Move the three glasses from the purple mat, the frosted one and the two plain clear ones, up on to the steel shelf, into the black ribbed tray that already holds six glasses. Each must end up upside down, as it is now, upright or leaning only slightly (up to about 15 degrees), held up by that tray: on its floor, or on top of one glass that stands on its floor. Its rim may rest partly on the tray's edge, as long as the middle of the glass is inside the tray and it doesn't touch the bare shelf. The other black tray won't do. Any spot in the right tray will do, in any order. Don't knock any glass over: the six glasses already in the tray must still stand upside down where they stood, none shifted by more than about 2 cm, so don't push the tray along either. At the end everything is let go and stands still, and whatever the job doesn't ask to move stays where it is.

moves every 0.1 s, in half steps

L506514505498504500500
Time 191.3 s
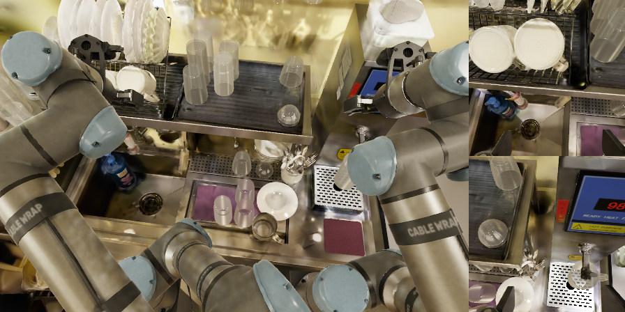C558 R583638369501587549600500497088 L431639373502587550600500497088

L522556518496516502500
L551618533492534503500
L590692543485554505500
L637762537481574508500
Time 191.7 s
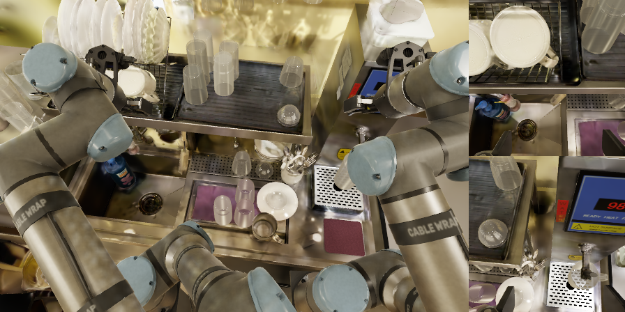C558 R583638369501587549600500497088 L436651377507588546599501485088

L620722526483562506500
L657760497481574508500
L622694488487556507500
L657734453483568508500
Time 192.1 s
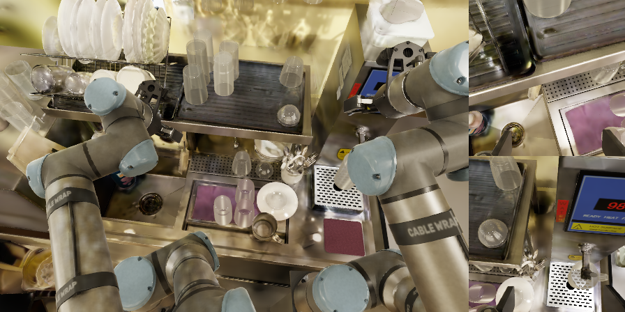C558 R583638369501587549600500497088 L453680379516592537591501458088

L621676455487552507500
L651714416485564511500
L613662429489550507500
L633690390487560509500
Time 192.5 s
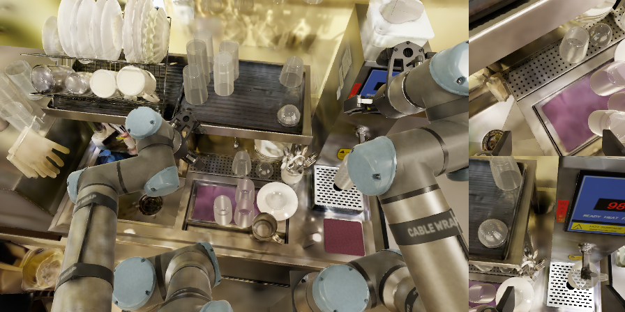C558 R583638369501587549600500497088 L467701373520594528579501439088

L634694360487564511500
L606656382489552509500
L594642374491550509500
L568608396493540505500
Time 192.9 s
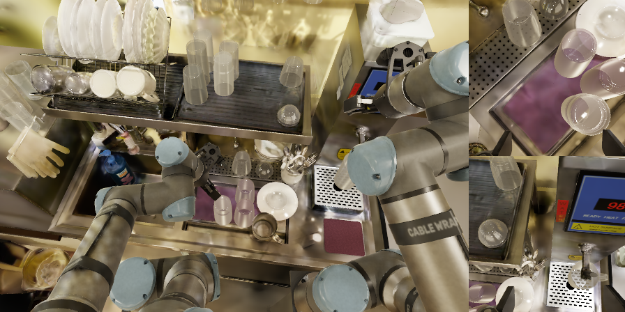C558 R583638369501587549600500497088 L483724357522596517561500421088

L547574424496528504500
L529546451498518502500
L515524473498510502500
L507512487
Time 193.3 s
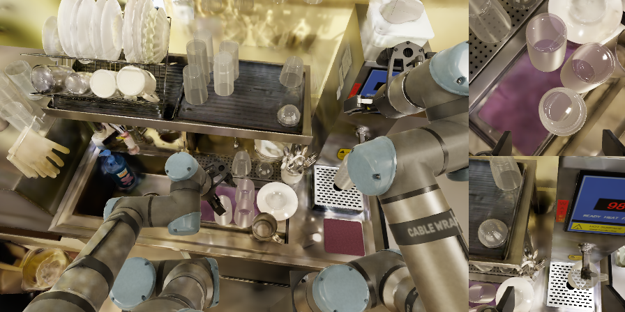C558 R583638369501587549600500497088 L487731350522597514554500416088

L503504494
L502502496
hold
hold
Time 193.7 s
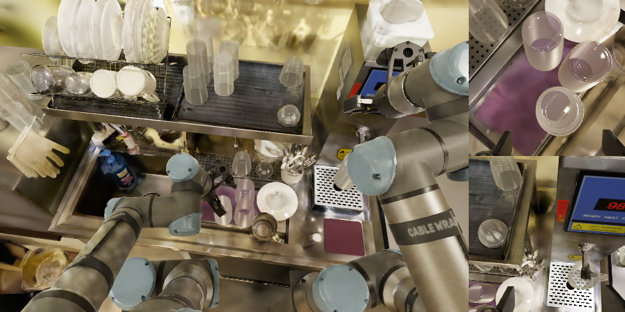C558 R583638369501587549600500497088 L488731349522597513553500415088

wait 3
L504510502
L508522501
L510526503
L514534501
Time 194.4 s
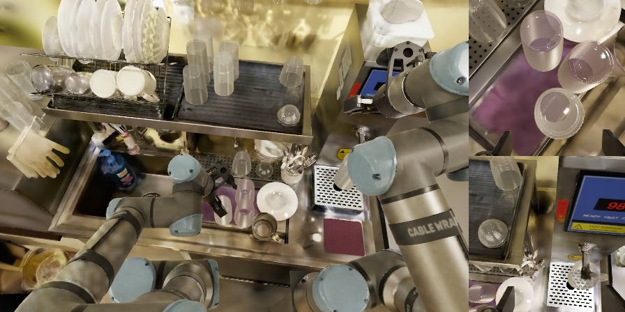C558 R583638369501587549600500497088 L488733349522597513553500415088

L516538502
L516536502
L516538502
L514540503
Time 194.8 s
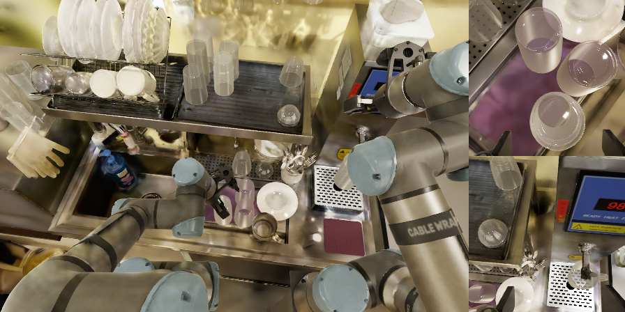C558 R583638369501587549600500497088 L490737349522597513553500415088

L512540505
L510542505
L509544507
L510540505
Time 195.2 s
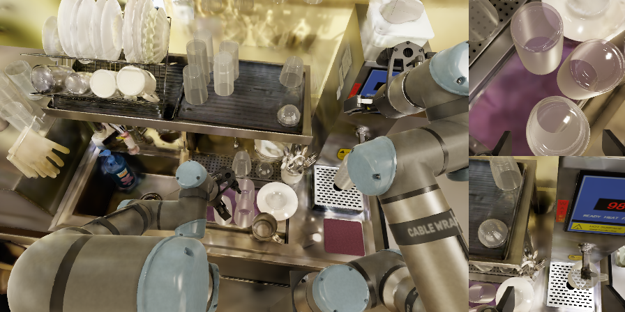C558 R583638369501587549600500497088 L492743350522597513553500415088

L508536505
L508530505
L506522503500498500460
L504516502500498500460
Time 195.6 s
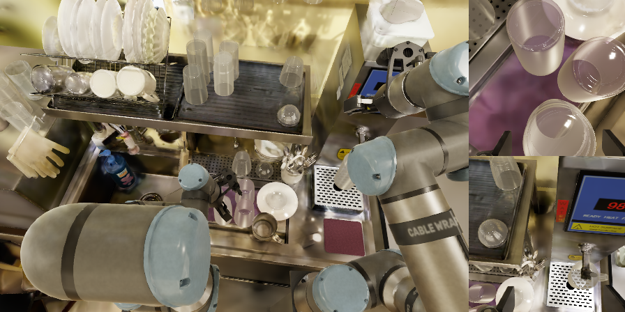C558 R583638369501587549600500497088 L492746350522597513553500415088

L502508500500498500460
hold
L500500500500500500460
L500498500500500500460
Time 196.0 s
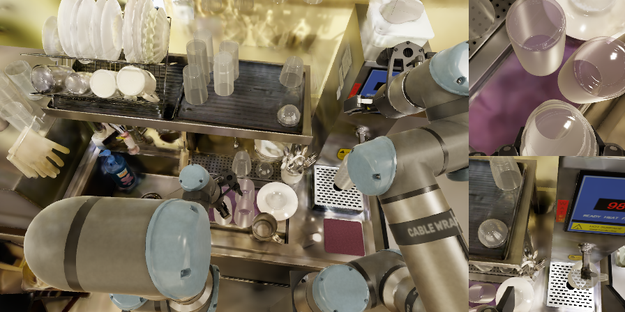C558 R583638369501587549600500497088 L493747350522597513554500416061

L499488494500500500460
L499476490500500500460
L498466484
L498464482
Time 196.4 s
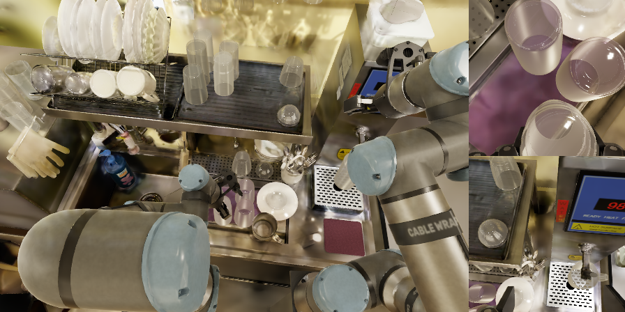C558 R583638369501587549600500497088 L493746349522597513554499416061

L496460480
L496460480
L496458478
L496460480
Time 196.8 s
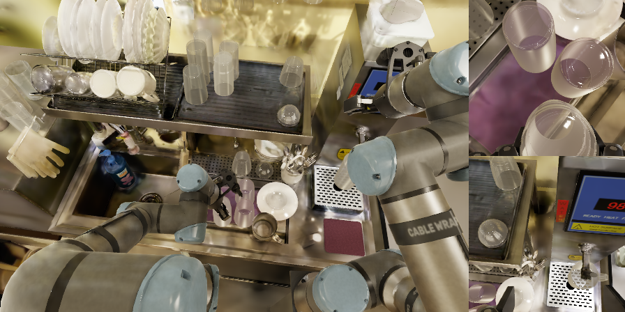C558 R583638369501587549600500497088 L492740346522597513554499416061

L497468486
L499478492
L498486498
L500492500
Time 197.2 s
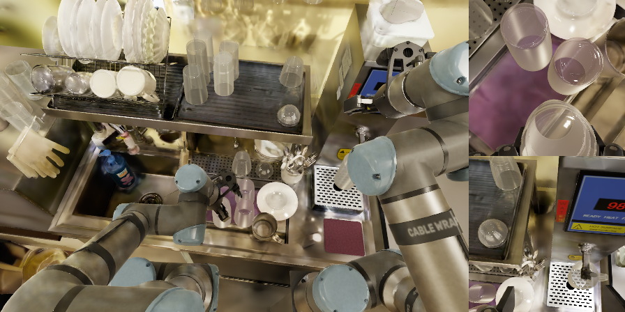C558 R583638369501587549600500497088 L492738345522597513554499416061

L500494502
L500496502
L500496502
hold
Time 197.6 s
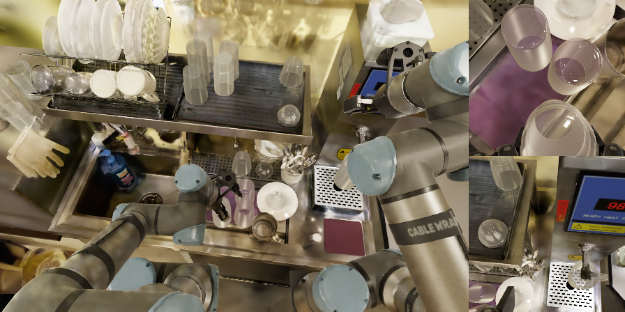C558 R583638369501587549600500497088 L492737345522597513554500416061

hold
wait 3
L501496506
L502476524
L505448551
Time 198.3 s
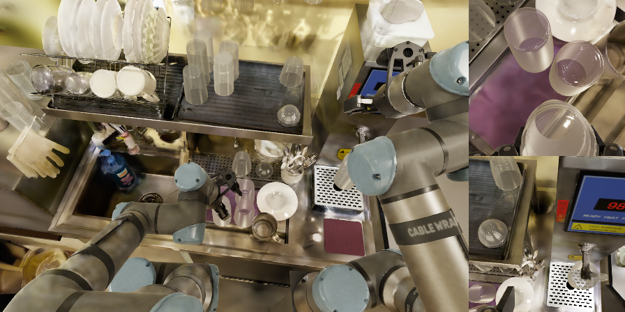C558 R583638369501587549600500497088 L492736345522597514554500416061

L511410577
L514368602
L519324614
L521286617
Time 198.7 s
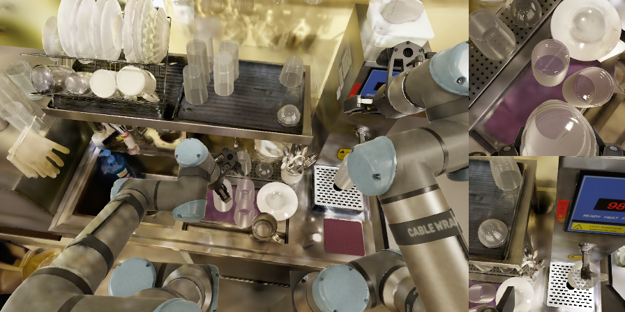C558 R583638369501587549600500497088 L493722357522597513554500416061

L524252607
L519300576
L519284558
L518274538
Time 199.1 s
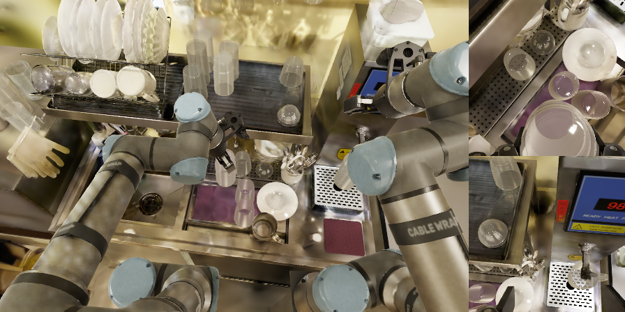C558 R583638369501587549600500497088 L496695369522597513554500416061

L520256522
L518250506
L515266489
L512300479
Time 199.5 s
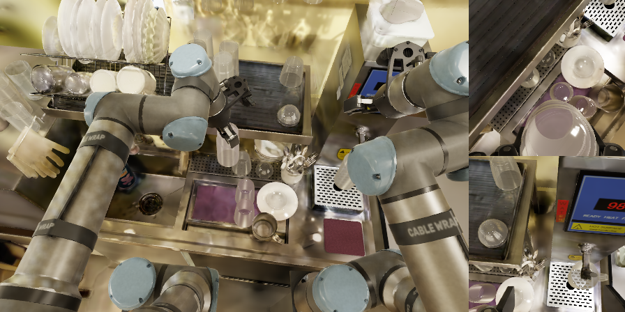C558 R583638369501587549600500497088 L498666371522597513554500416061

L508350477
L506404480
L503444486
L503472492
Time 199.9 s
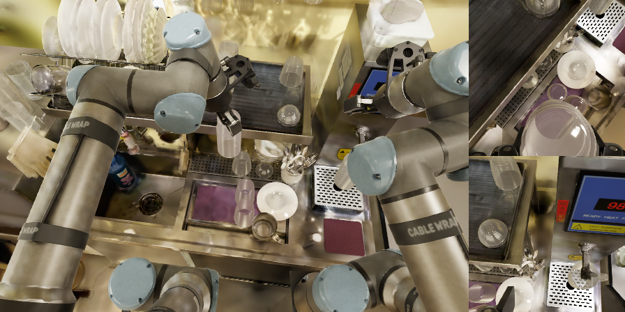C558 R583638369501587549600500497088 L499652369522597513554500416061

L500488496
L500494498
hold
hold
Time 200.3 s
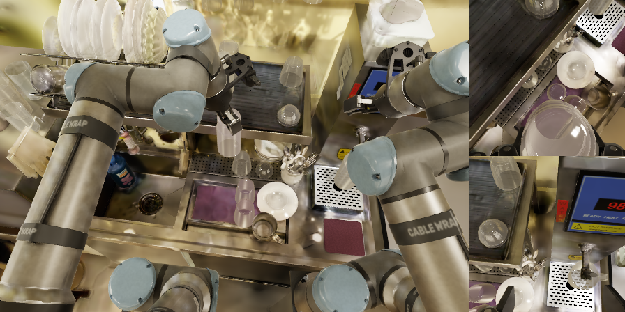C558 R583638369501587549600500497088 L499651368522597513554500416061

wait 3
L499500508500498500490
L496500526500488500490
L491498555500474502490
L485498591498456502490
L478498622498440502490
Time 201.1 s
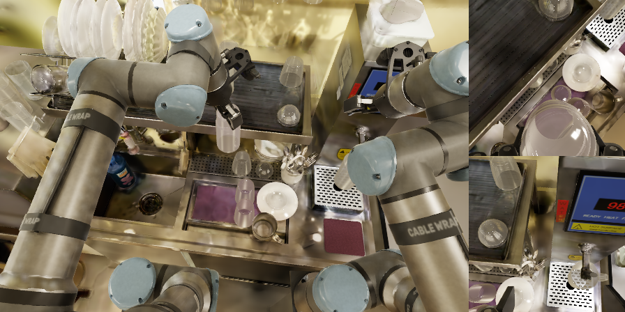C558 R583638369501587549600500497088 L498651374520597515561500421061

L474500648498426502490
L470504666500418502490
L467508674500414500490
L467512672502414500490
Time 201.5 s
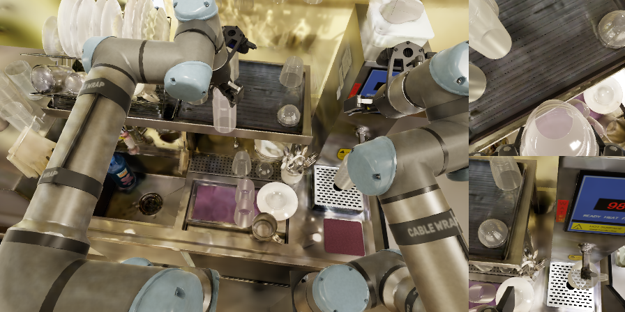C558 R583638369501587549600500497088 L495651392513597520583500445061

L469516660502420498490
L473516638504432498490
L480514605504448498490
L485512571502466498490
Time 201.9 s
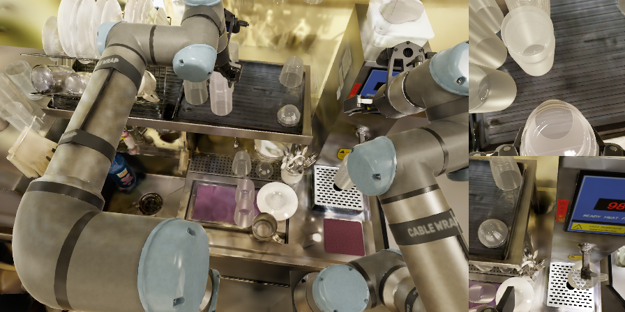C558 R583638369501587549600500497088 L492652408508597524595500469061

L492508541502480500490
L494506524500490500490
L497504512
L497502506
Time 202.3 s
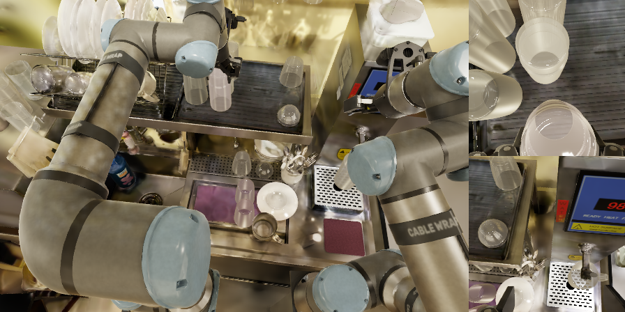C558 R583638369501587549600500497088 L491653412506597525597500477061

L498502504
hold
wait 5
L502512500
L500524500
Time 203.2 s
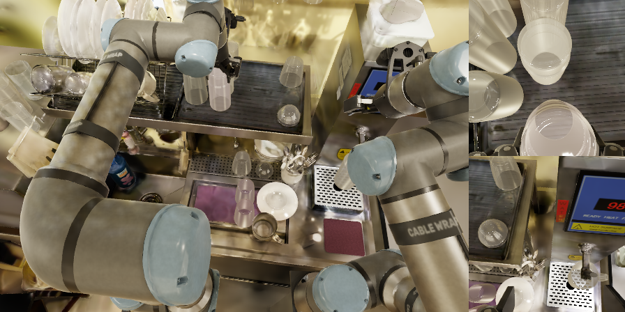C558 R583638369501587549600500497088 L490653413506597525597500478061

L500534500
L500542500
L500540500
L500536500
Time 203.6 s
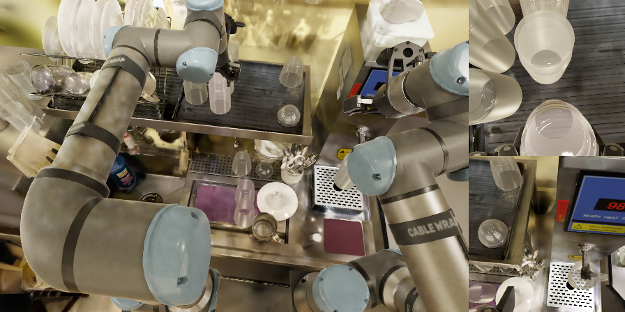C558 R583638369501587549600500497088 L490657413506597525597500477061

L500528500
L500520500
L500516500500500500527
L502512500500500500527
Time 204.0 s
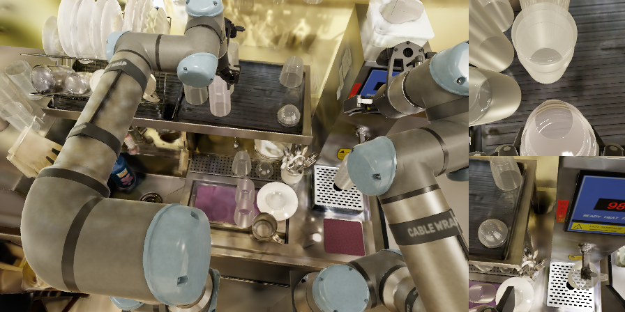C558 R583638369501587549600500497088 L490660413506597525597500477061

L502506500500500500527
L502504500500500500527
L500490500500500500522
L500478500500500500507
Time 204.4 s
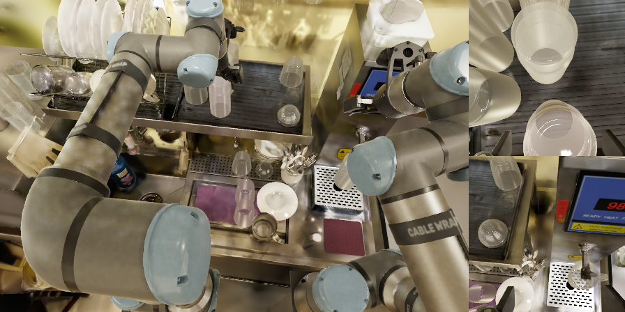C558 R583638369501587549600500497088 L490660413506597525597500477087

L500466498
L500458500
L500454498
L500452498
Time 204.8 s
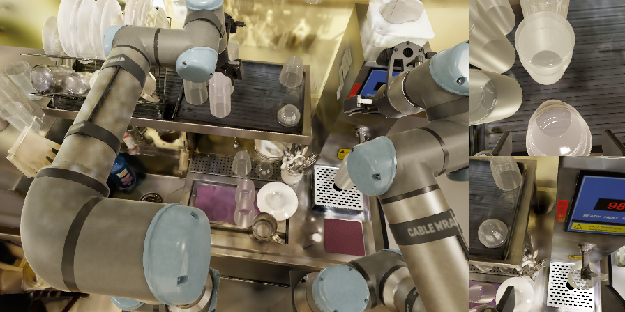C558 R583638369501587549600500497088 L490656413506597525597500477087

L500450498
L500450500
L500462500
L502474500
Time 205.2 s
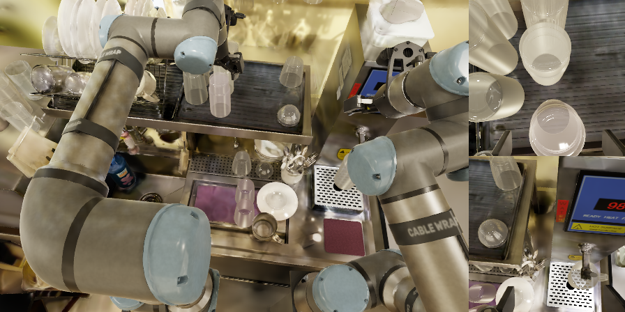C558 R583638369501587549600500497088 L490651413506597525597500477087

L502486500
L500492500
hold
hold
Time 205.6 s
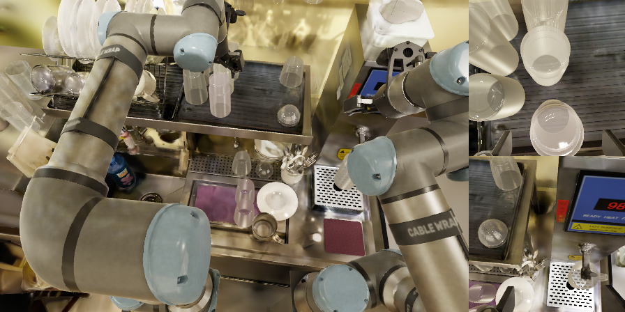C558 R583638369501587549600500497088 L490649413506597525597500477087

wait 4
L503502494500498500500
L510504481500492500500
L520508460500484502500
L530514435502476504500
L537516411504466504500
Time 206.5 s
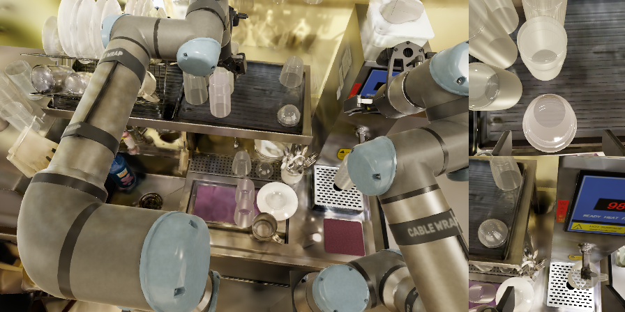C558 R583638369501587549600500497088 L492650409504597525599501483087

L541522391507458507500
L542526373510452505500
L539528363514448505500
L534530357516446504500
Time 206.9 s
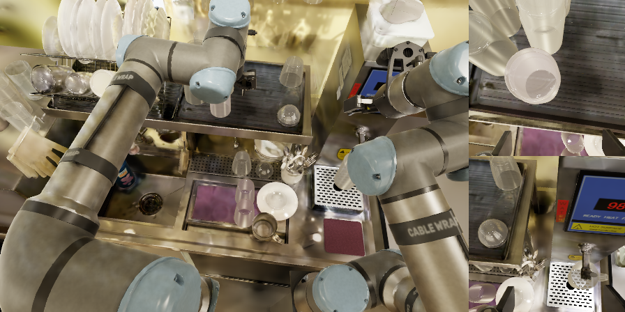C558 R583638369501587549600500497088 L497653395496596528600504502087

L528530358520446502500
L519530363520448500500
L512530373522452500500
L507526388520456498500
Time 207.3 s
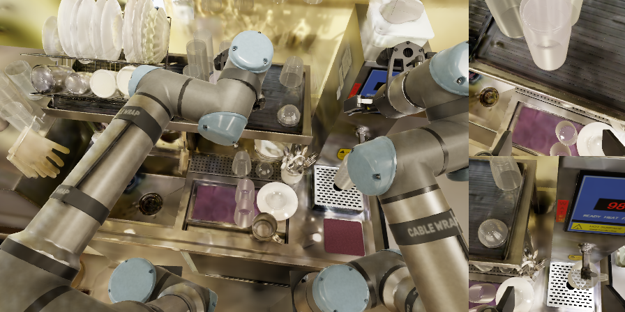C558 R583638369501587549600500497088 L500657379488593534597503524087

L503522408518464498500
L500516434514474497500
L500512458510484499500
L500506476506490499500
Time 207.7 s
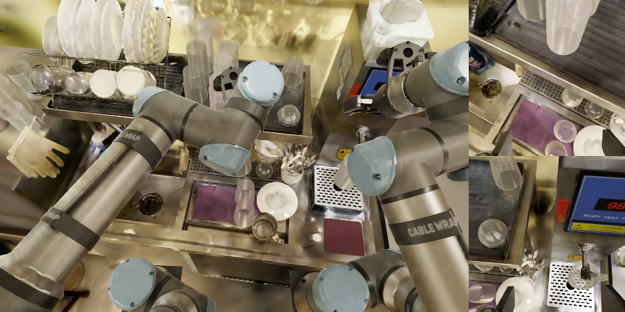C558 R583638369501587549600500497088 L501659370485591538593501536087

L499504486504496500500
L499502492
L500500496
hold
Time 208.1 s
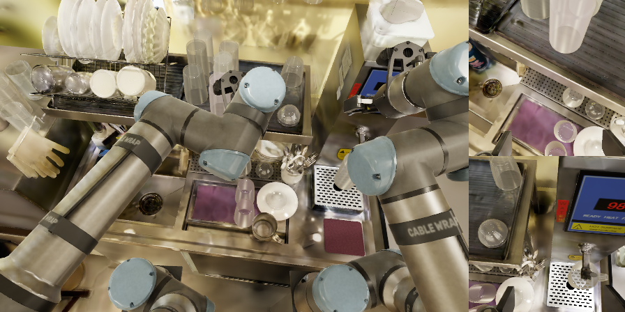C558 R583638369501587549600500497088 L501659368484591539593500537087

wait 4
L504512502
L517546508
L537596510
L560654508498498500500
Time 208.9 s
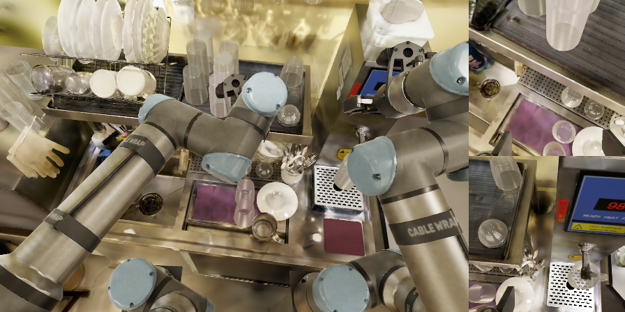C558 R583638369501587549600500497088 L503664369484590540593500537087

L575710497
L581754476
L561708474
L553726449
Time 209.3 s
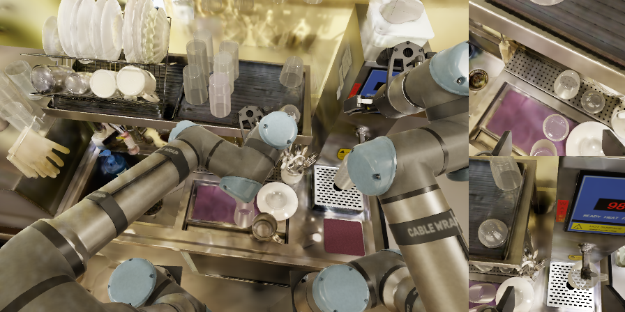C558 R583638369501587549600500497088 L512690368484591539593500538087

L541734426
L530746400
L518694413
L505682402
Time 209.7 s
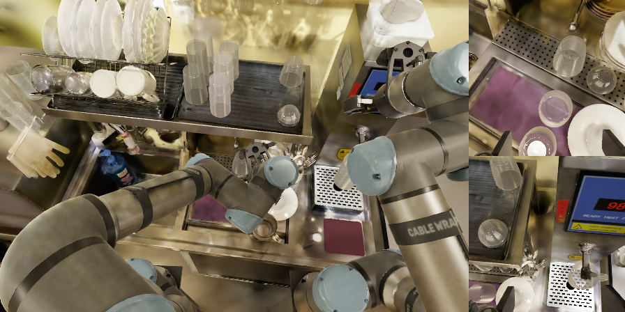C558 R583638369501587549600500497088 L516717359484591539593500538087

L493662401
L485642402
L484612418
L485574442
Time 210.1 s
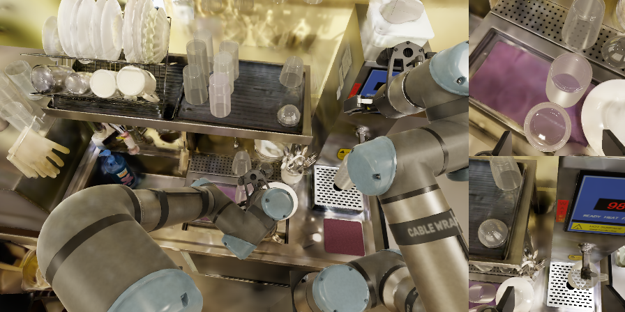C558 R583638369501587549600500497088 L515733349484591539593500538087

L491544465
L494524481
L497512492
L498506496
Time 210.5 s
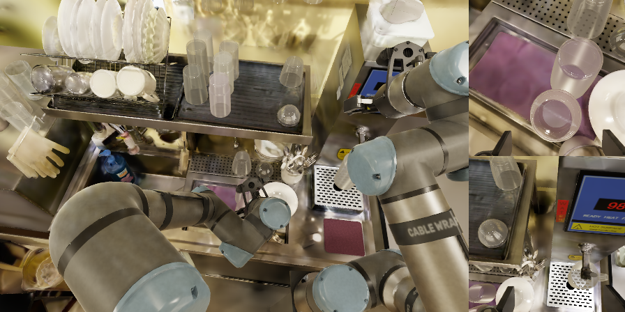C558 R583638369501587549600500497088 L514738344484591539593500538087

L498504498
hold
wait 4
L500510504
L497522508502502500500
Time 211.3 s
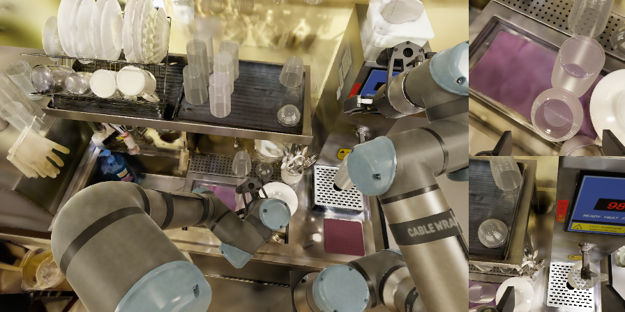C558 R583638369501587549600500497088 L514739344484591539593500538087

L497532512
L495530510
L495532514
L492534515
